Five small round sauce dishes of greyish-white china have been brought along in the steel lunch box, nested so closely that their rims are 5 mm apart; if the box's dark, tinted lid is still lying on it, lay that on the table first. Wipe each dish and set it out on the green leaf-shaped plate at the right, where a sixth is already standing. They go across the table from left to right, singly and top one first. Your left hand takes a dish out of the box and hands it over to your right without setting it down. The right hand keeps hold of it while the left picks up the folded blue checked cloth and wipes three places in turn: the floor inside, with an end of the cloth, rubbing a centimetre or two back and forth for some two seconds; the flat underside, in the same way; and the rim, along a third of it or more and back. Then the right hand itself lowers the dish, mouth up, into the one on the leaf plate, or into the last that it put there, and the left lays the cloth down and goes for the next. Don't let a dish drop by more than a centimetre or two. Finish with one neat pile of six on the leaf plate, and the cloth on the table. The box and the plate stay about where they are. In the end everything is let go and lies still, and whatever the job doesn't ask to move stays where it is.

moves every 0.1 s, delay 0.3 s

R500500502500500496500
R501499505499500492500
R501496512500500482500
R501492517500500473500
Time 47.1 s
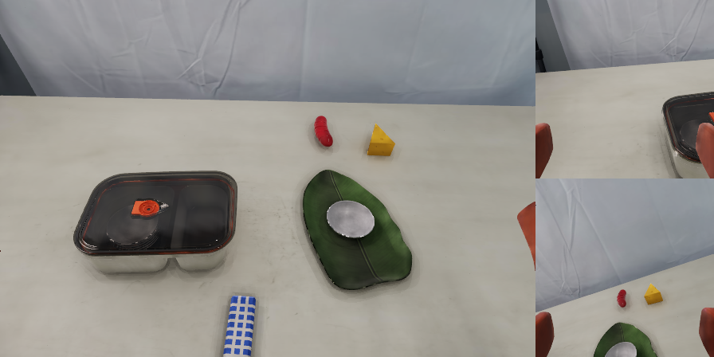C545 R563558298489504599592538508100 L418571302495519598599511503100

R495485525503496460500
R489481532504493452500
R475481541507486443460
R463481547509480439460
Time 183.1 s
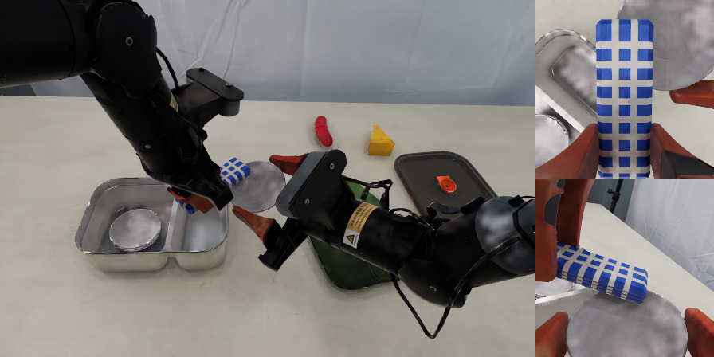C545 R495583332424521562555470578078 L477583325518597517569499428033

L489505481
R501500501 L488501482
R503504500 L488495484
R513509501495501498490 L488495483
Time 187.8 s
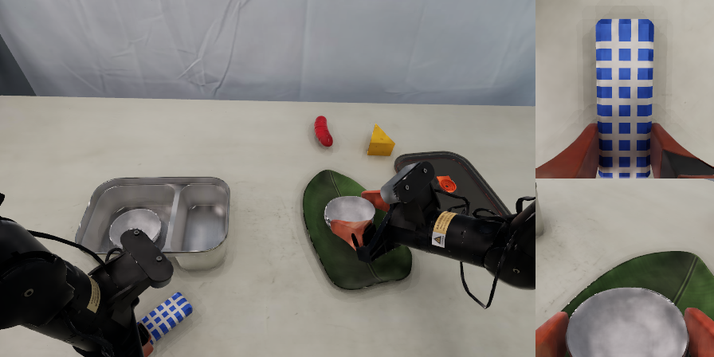C545 R532609343436545562570503571078 L459615294515598514569500427033

R500497506502501501514 L499503498500500500520
R500497506502501501512 L498502498500500501520
R500497506502501500508 L498502498500500501514
R501497506 L498502498
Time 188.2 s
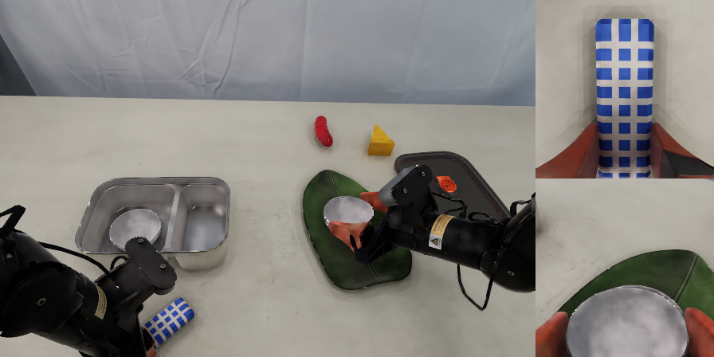C545 R531610344435544562570502571079 L459619294515598514569500427036

R501497505 L498502499
R500498503
R500498502
hold
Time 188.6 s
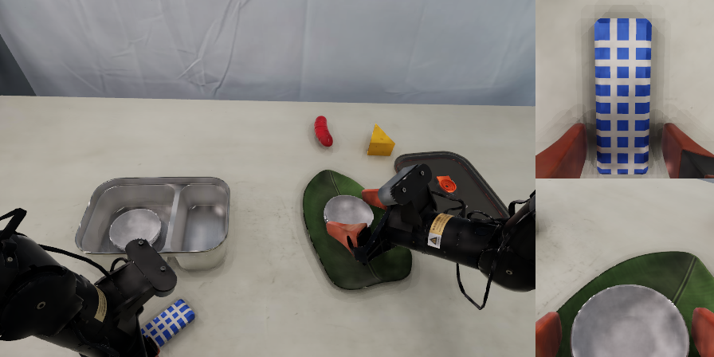C545 R531609344436543563571502571089 L459619294515598514569500428052

hold
R500495500 L500493500
R500491500 L500486500
R497481497501499500500 L500469500
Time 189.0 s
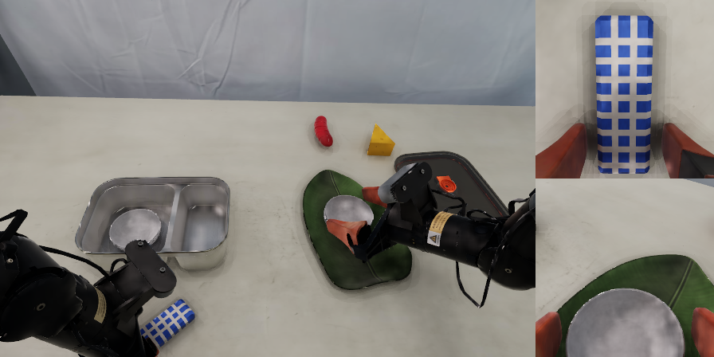C545 R531609345436543564571501570089 L459619294514598514569500427052

R494472494502499499500 L501456501
R485469485506497498508 L499447507500500500539
R479470476508496497508 L496445512500501500539
R471474467511495496500 L490455525500502500525
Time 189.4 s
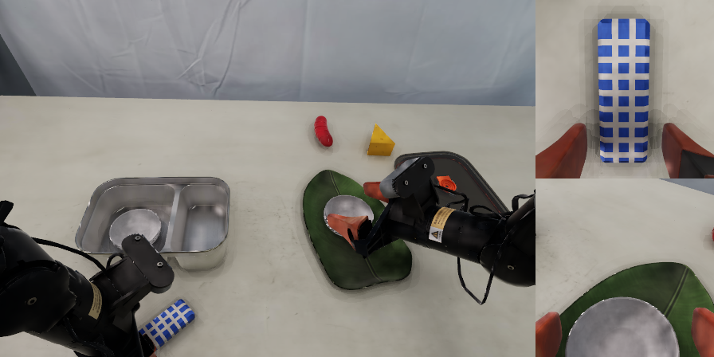C545 R531605346436541565571500570089 L459614294514598514569500427052

R468474465514496495500 L485465535500504500505
R466474463516495495500 L481479547500506499500
R465472462518495495500 L480489555499507498500
R467473464518496495500 L480495560499507498500
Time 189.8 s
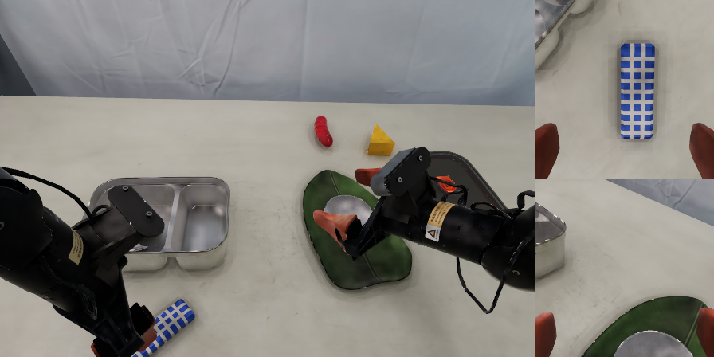C545 R523595339434537565567491573096 L457599299514598514568501427091

R469475467517497495500 L480497561499507498500
R476479473514498496500 L481500556500507498500
R482483478511498497500 L483502550500506498500
R491489486507499499500 L488505536499505498500
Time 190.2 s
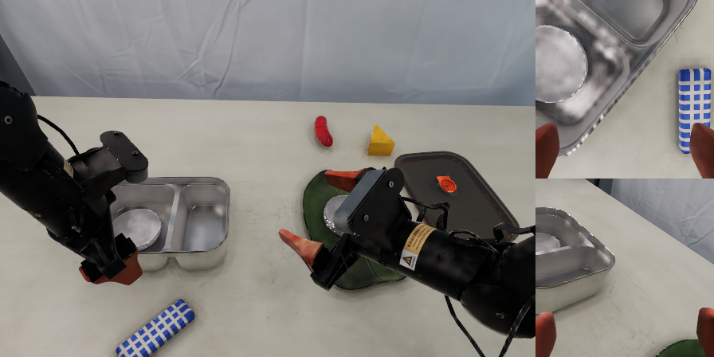C545 R510587327431528566561473575096 L451596318516598513564500423091

R497493491504500499500 L492507525499504498500
R501497495 L497504513
R502498496 L500501506
R502500497 L501498503
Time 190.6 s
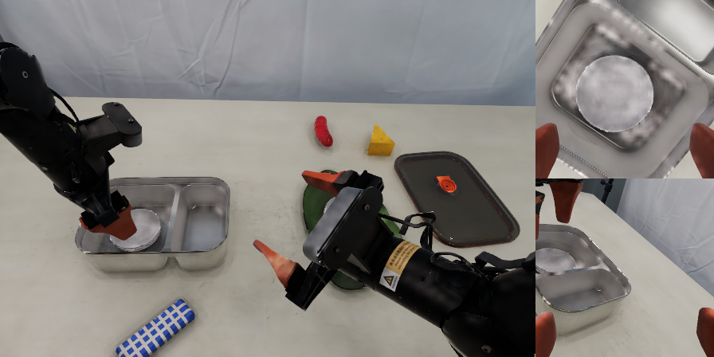C545 R503582321430522567557462572096 L445599334518598512560499420091

R502500497 L501496502
R502500497 L501495502
R502501497 L501495502
R502501498 L501495502
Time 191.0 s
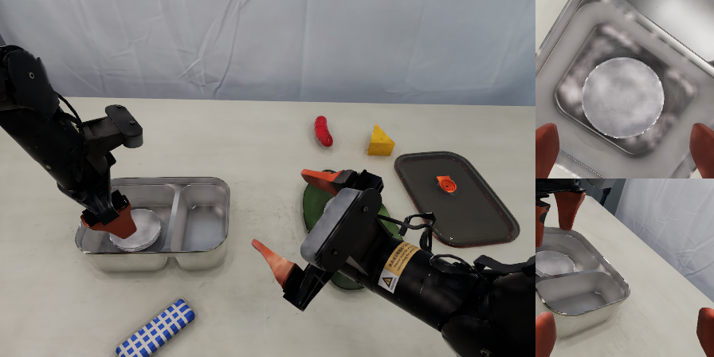C545 R503581321430521568558461572096 L445601335518598510558498419091

R502501498 L501496501
L500498500
hold
hold
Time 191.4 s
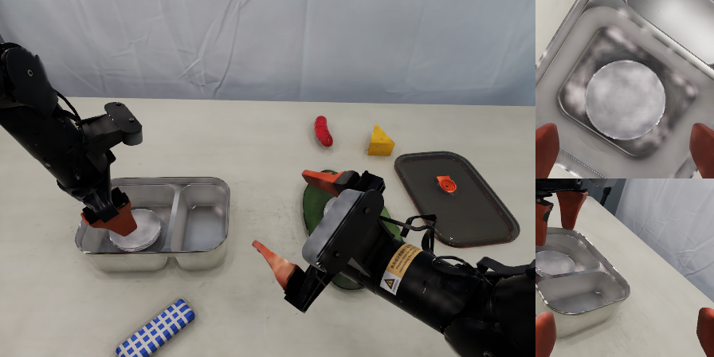C545 R503581320430521568558461572096 L445600336519598511559498419091

hold
hold
hold
L502500501500500502500
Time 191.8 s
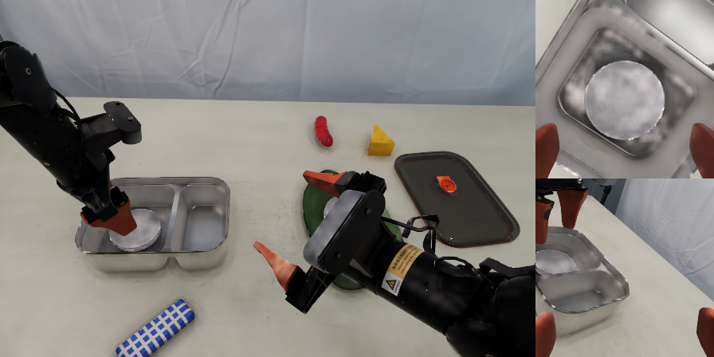C545 R503581320430522568557461572096 L445600336519598511558497419091

L503501502499500503500
L506508503497500505500
L508517503495500507500
L507526502495500507500
L505530502496500506500
L503529502498500504500
L502527503
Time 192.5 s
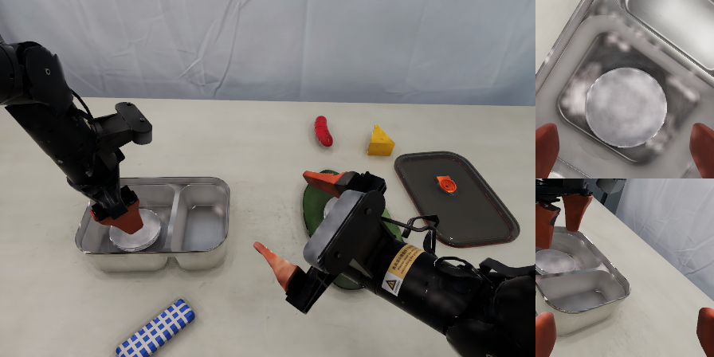C545 R503581320430522568557461572096 L447602337515599508558498419091

L501521502
L500517499
L500512498
L500509498
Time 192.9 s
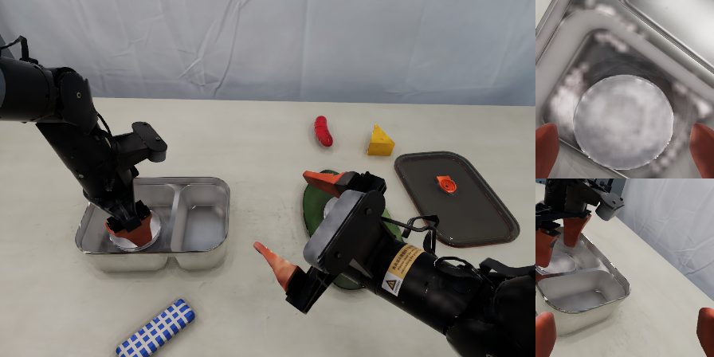C545 R503581320430522568557461572096 L448610338512599505558497419091

L500507498
L501505498
L501505498
L501505498
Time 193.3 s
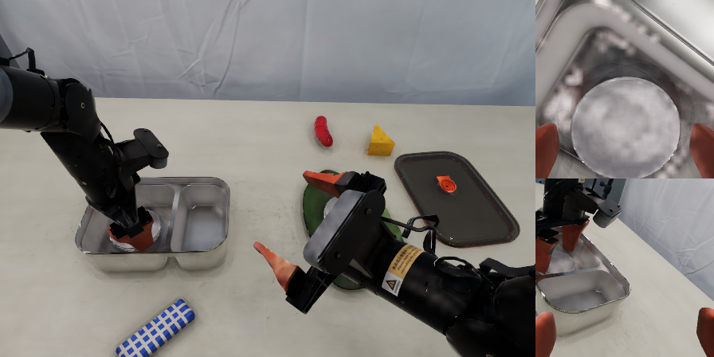C545 R503581320430522568557461572096 L447613338511599505559497419091

L500505498
L500504498
L500503499
hold
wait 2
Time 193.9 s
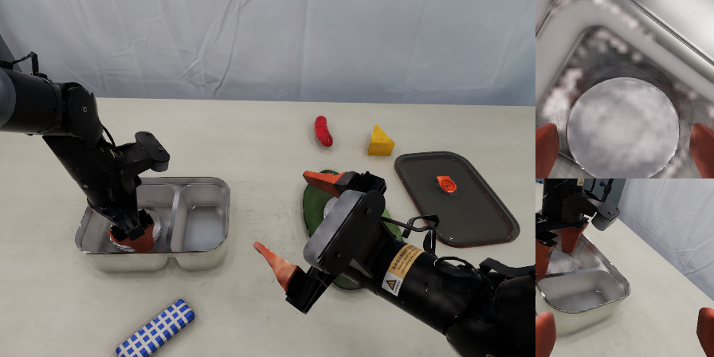C545 R503581320430522568557461572096 L448614337511599505558498419091

hold
L499500500499499500475
L500500500499500500475
L500500500500500500486
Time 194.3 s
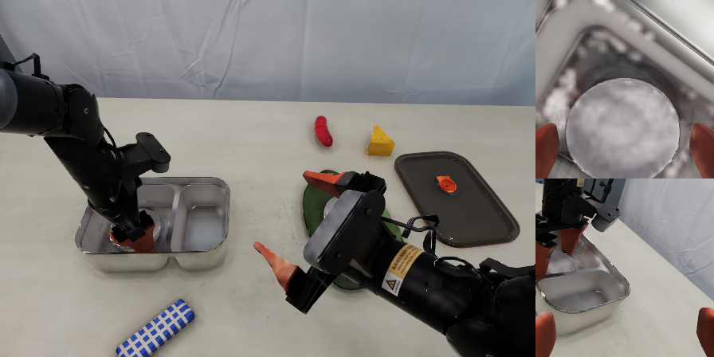C545 R503581320430522568557461572096 L448614337511599505558498419091

L500500500500500500489
L500500500500500500489
L500500500500500500489
hold
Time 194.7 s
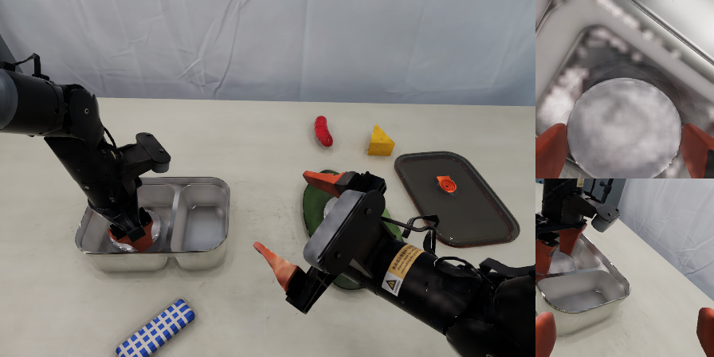C545 R503581320430522568557461572096 L448614337511599505559498419078

hold
L500496500
L500492500
L500483500
L500473501
L501464502
L501460502
L507461500503501498490
L514463498505502497490
L528468496508503494490
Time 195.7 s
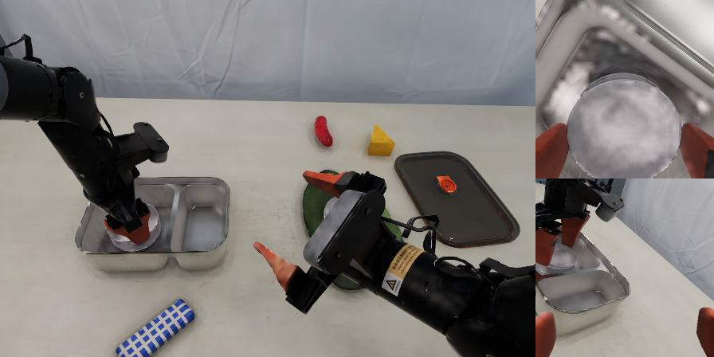C545 R503581320430522568557461572096 L448608337510599504558497419078

L539472494510504492490
L551474492511505490490
L558476491512506489490
L563476491513506488490
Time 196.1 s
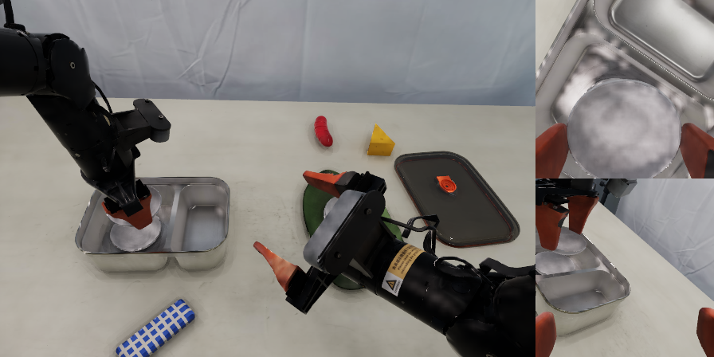C545 R503581320430522568557461572096 L453598336513599508556500417078

L566475490514506488490
L563475491513505488490
L560476491513504489490
L550478493511503490490
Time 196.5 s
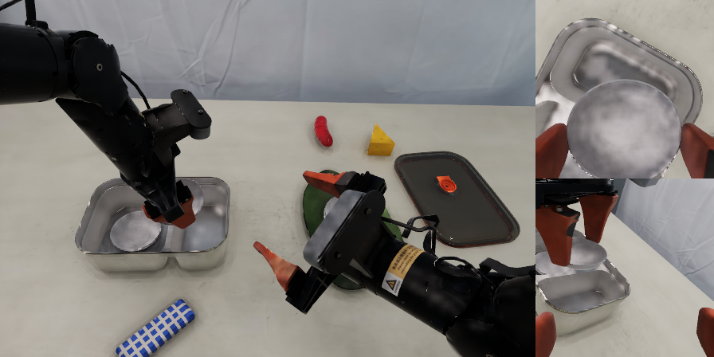C545 R503581320430522568557461572096 L471592333523596518549504413077

L543478496509502491490
R497501503 L529481500507501494490
R495502505 L520483502506500495490
R489503512 L511487504504500497490
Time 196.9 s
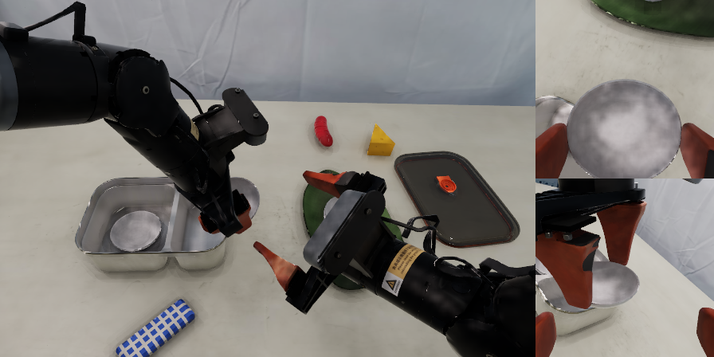C545 R503581320430522568557461572096 L489589329533591526545509411077

R483504517 L507490504503500497490
R479505521 L505490504503500497490
R478506521 L504492503503500498490
R481505516 L504492504503500498490
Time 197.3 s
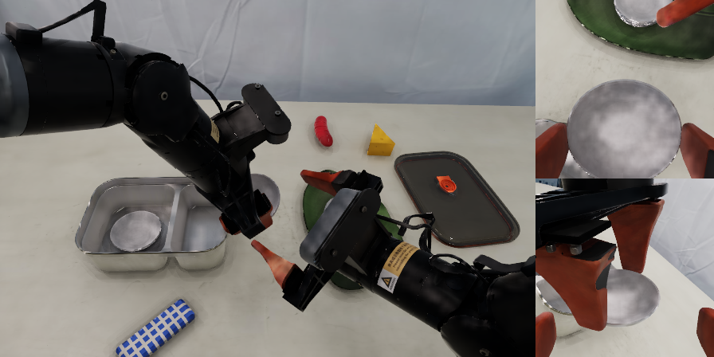C545 R502582322430522568557461572096 L494586328535589529544511411077

R484505512 L504492503503500498490
R489504507 L503493503502500498490
R493503504 L502494503
R495502502 L502495502
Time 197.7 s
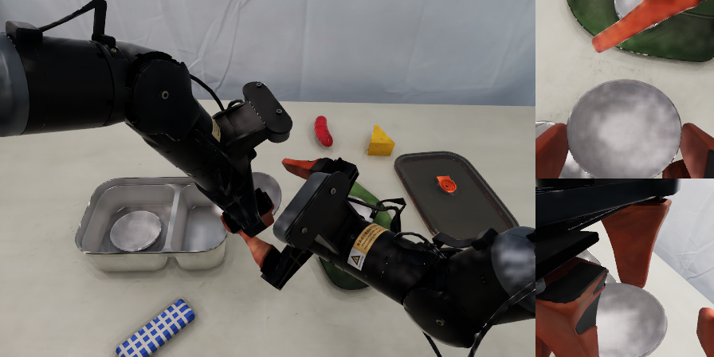C545 R497583328430522568558461572096 L494586328536589529544512411077

R495502501 L501497501
R495502501 L500498500
R495501501
R497501501
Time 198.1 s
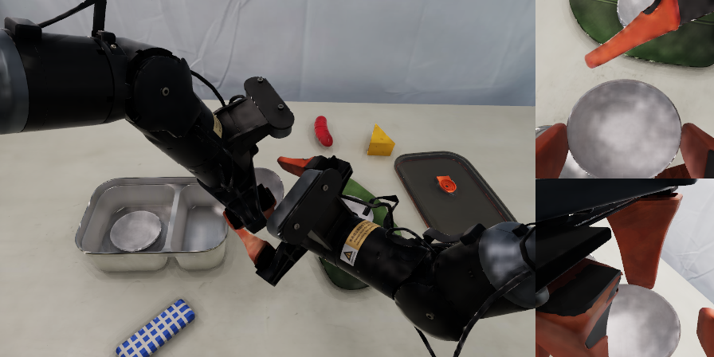C545 R496583329430522568558461572096 L495584329537588530544512411077

R498501500
hold
hold
hold
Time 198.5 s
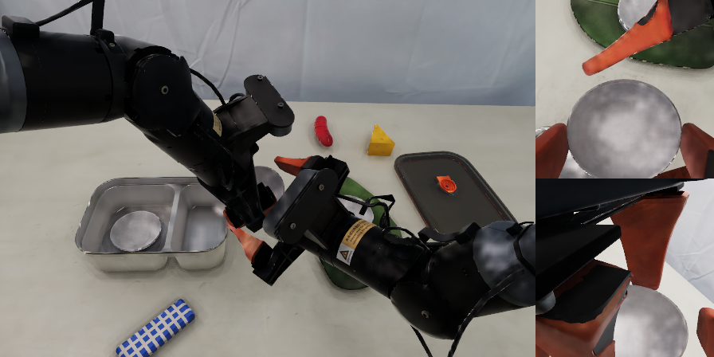C545 R495584329430522568558461572096 L495584329537588531544513411077

hold
R500499500500500501483
R500499500500500501483
R500499500500500501491
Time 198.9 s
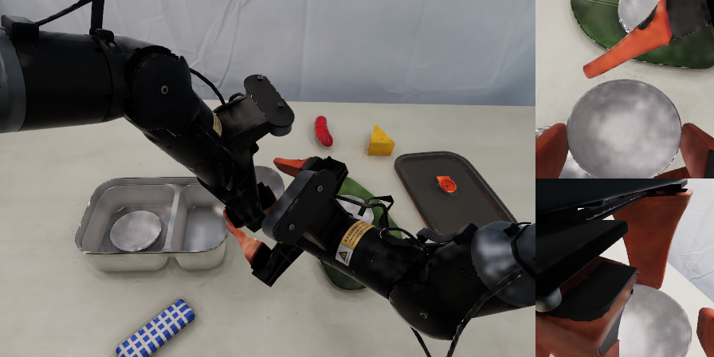C545 R495584329430522568557461572096 L495584329537588531544513411077

hold
hold
hold
R500500500500499500486
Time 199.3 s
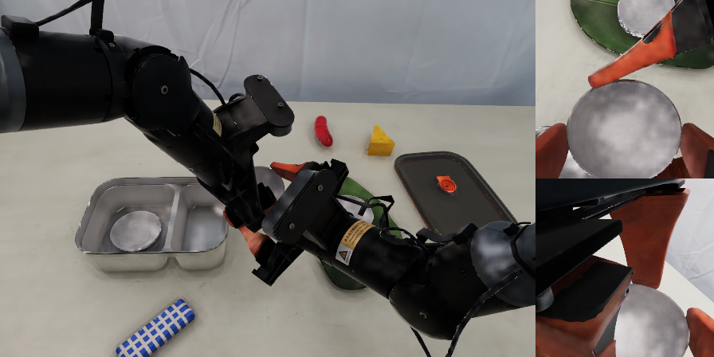C545 R495584329430522568558461572080 L495584329537588531544512411077

R500500500500499500486
R500500500500499500488
R500500500500500500488
R500500500500500500488
hold
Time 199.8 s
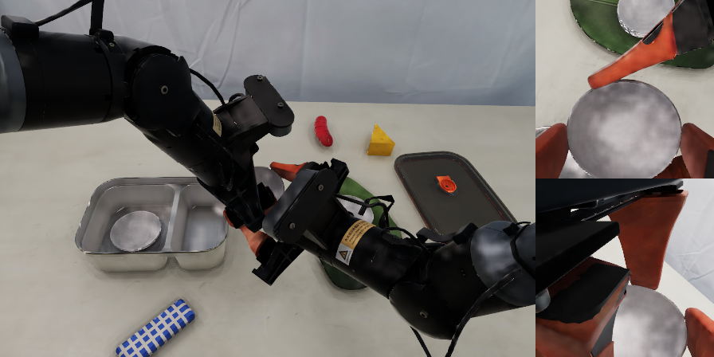C545 R495584329430522568558461572078 L495584329537588531544512411077

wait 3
L500500500500500500514
L500500500500500500510
L500500500500500500506
hold
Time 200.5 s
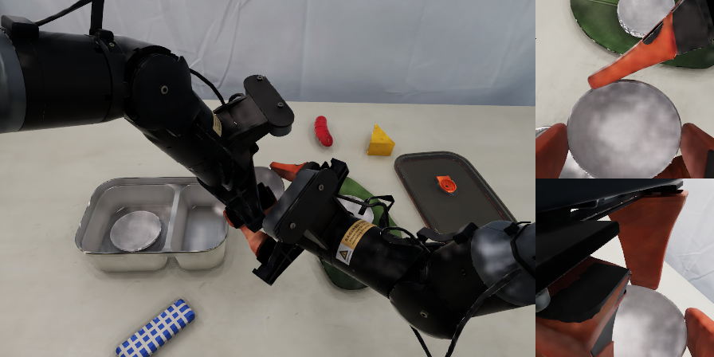C545 R495584329430522568558461572078 L495584329537588531544512411079

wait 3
L499500500
L497496500
L495493500
L488489502
L482486504
L472489499498498501500
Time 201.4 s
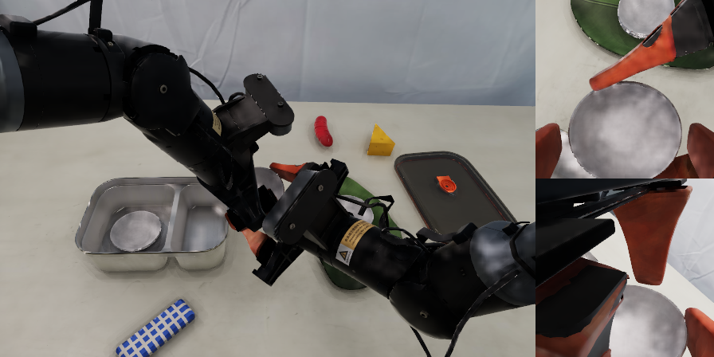C545 R495584329430522568558461572078 L495583329537587531544513411087

L466494493496497502500
R500500500501500499490 L461508477493494504500
R500500500501499498490 L458521464490492505500
R500499501507497493490 L457533450488489506469
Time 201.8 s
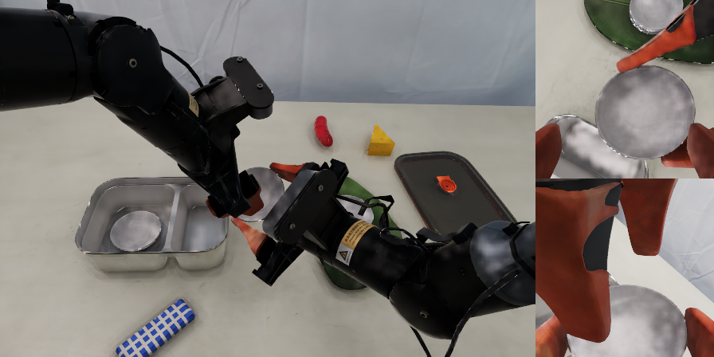C545 R495584329430522568558461572078 L489579331537587532546513412087

R501499503513495488490 L457539443487487507469
R501497505522492481490 L458541441487486507482
R500497506528490476490 L461540441488487507500
R500497506533489472490 L467537449490489506500
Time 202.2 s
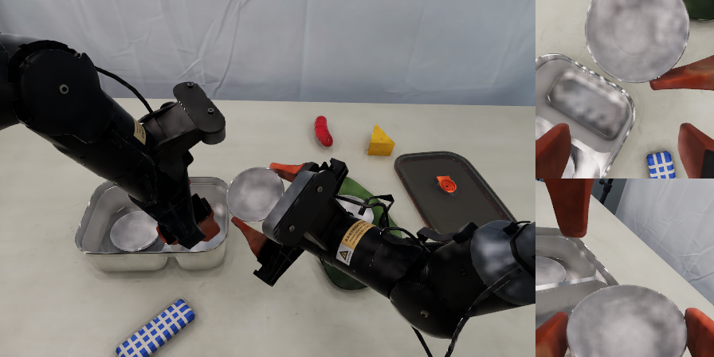C545 R495584329430522568555457571078 L476584319531591527553506416066

R500497506535488470490 L471536457491490505500
R500498506533489472490 L480531472494493504500
R500499506531489474490 L487527482497496503500
R500500505523492480490 L494518492
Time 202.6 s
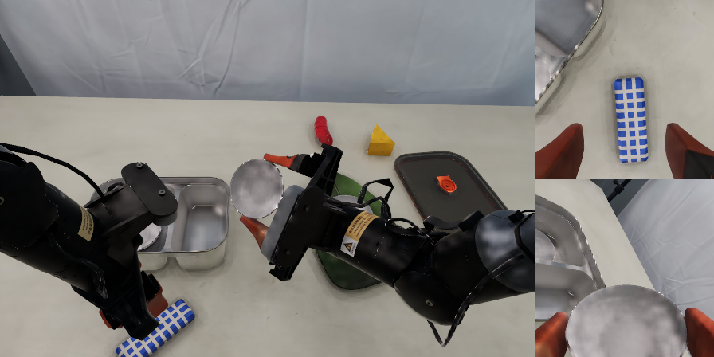C545 R495583331428521566532425558078 L463596300521596518564500423056

R500501504516494485490 L497511497
R500502502508497492490 L499506499
R500503501503499496490 L499505498
R500503501 L498505498
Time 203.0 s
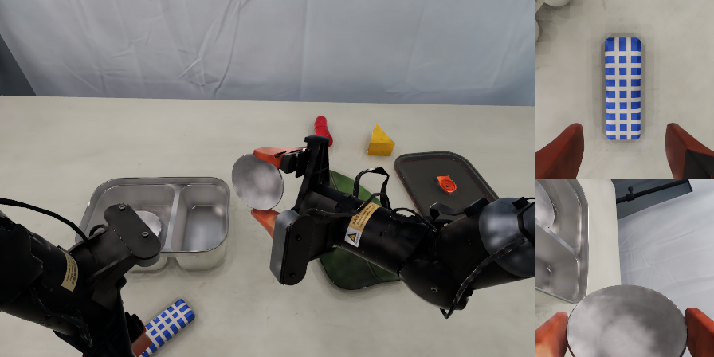C545 R495581333426519564504406533078 L459604294518597516568499427056

R500502501 L497505498
R500502501 L497505498
R500503501 L498504498
R500502501 L499502498
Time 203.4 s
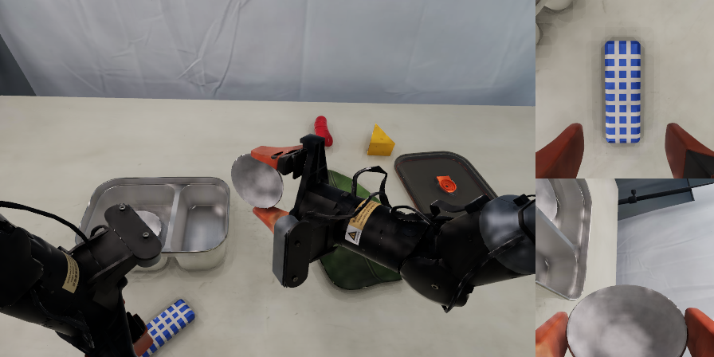C545 R495581333425520563499404528078 L460604294519597516568499427056

R500502501 L499501499
hold
hold
hold
